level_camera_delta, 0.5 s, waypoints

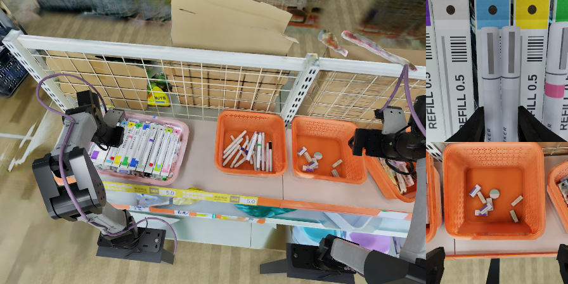R 434 605 315, 3 89 46, 99 2 -11, 90. L -330 804 428, 5 97 24, 98 -1 -18, 26. Camera 909, 2 88 47, 100 -2 0

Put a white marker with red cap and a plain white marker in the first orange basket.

R500500500 L500455500500500500494
